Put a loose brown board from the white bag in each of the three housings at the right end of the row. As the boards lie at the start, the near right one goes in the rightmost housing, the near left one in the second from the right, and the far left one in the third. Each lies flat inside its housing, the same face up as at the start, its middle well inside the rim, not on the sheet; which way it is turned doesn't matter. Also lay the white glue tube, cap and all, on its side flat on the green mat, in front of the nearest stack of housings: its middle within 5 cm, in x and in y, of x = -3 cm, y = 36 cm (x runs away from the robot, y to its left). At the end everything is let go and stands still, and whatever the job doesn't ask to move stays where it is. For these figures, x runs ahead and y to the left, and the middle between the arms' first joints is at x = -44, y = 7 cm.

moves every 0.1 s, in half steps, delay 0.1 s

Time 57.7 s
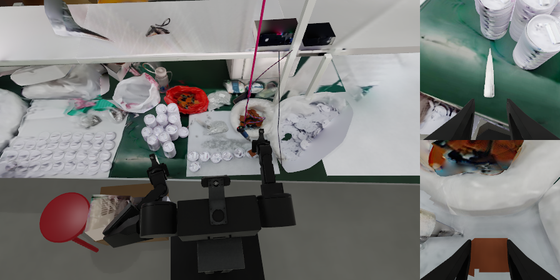C561 R566836430497574567600501503040e580804321 L424818384478574564594499534037e389785299

R502494506
R502494506
R502498502
hold
R498486494
R495470488500498500500
R475460478502494500500
R463468463502494498500
R447486456500494498500
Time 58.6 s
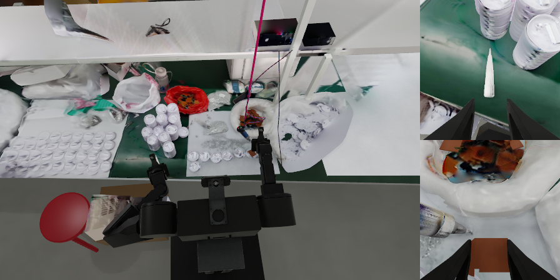C561 R564828428497574568600500504040e579805319 L424818384478574564594499534037e389785299

R429496459500492502500
R414500466500490504500
R422504468500492502500
R450506476500494502500
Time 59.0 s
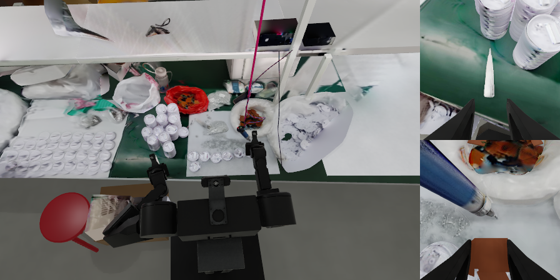C561 R553827422495573568600499508040e576806315 L424818384478574564594499534037e389785299

R455508481500494504500
R459508483
R453510483498496502500
R453512483498496504500
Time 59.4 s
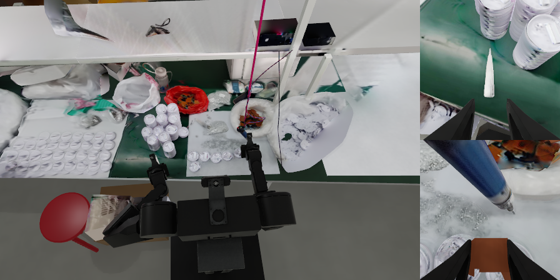C561 R547828419493573568599500511040e573808313 L424818384478574564594499534037e389785299

R473508488
R477512488
R479514490498498500500
R473518488
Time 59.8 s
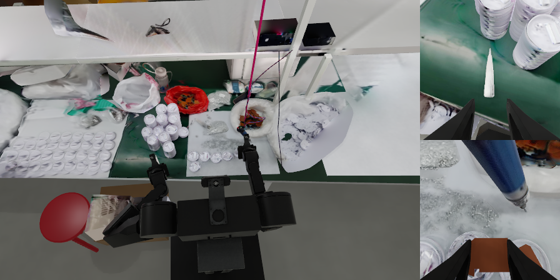C561 R543829418492573567599500512040e571808312 L424818384478574564594499534037e389785299

R475520488
R475522486496498504500
R477524486
R483522489
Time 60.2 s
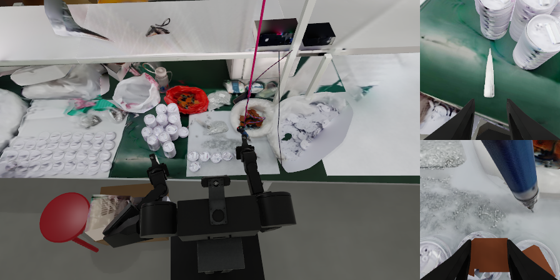C561 R540829418491573568599500513040e569808312 L424818384478574564594499534037e389785299

R485522489
R487520489
R487520489
R487520489
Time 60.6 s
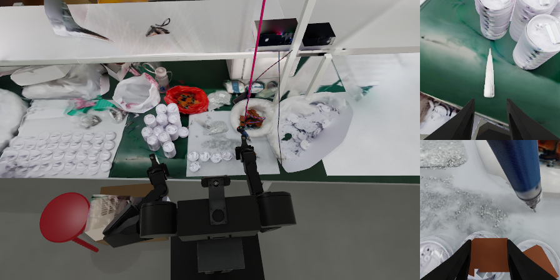C561 R540829418491573568599500513040e569809312 L424818384478574564594499534037e389785299

R491518491
R496510496
hold
hold
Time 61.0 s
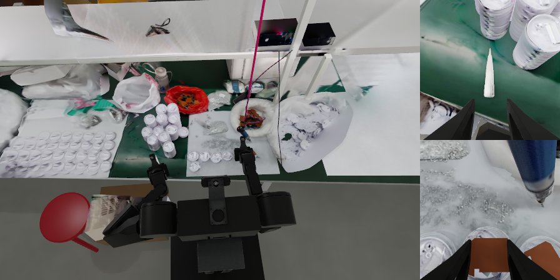C561 R538832416490574566599501513040e568809311 L424818384478574564594499534037e389785299

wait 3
R498504500500498498500
R496506500
R498508498
R502508498
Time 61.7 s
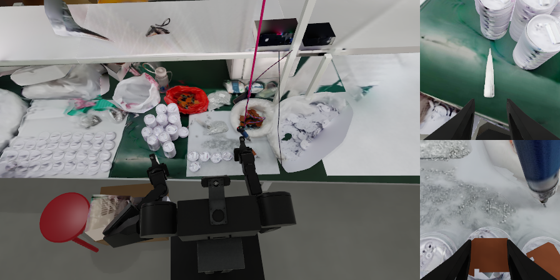C561 R538832416490574566599501514040e568809311 L424818384478574564594499534037e389785299

R502508498
R502504500
hold
hold
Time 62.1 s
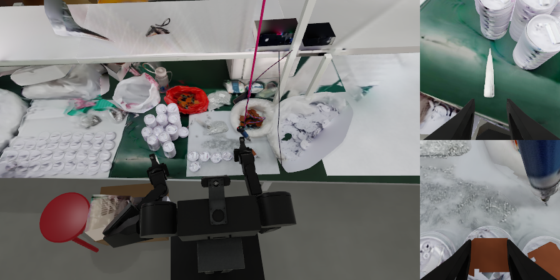C561 R538833416490574566599501514040e568809311 L424818384478574564594499534037e389785299

hold
R500502500
R500506500
R500508500
R500508500
R500504500500498500514
R500502498500498500511
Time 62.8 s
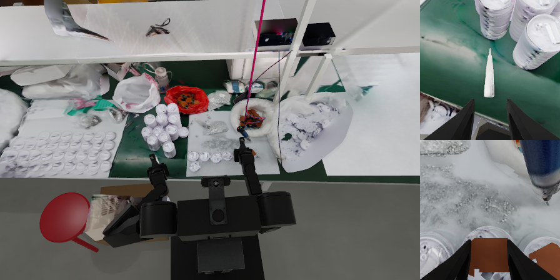C561 R538835416490574566599501514042e568809311 L424818384478574564594499534037e389785299

R502500500500500500507
hold
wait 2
R504488500502500504500
R508476503504498506500
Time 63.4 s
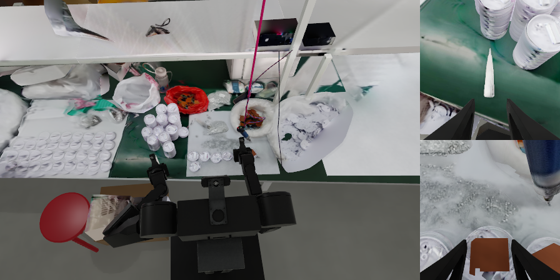C561 R537835416489574566599501515051e568809311 L424818384478574564594499534037e389785299

R525456512509498511500
R546436523513498515500
R576438535515498515500
R581444544517498515500
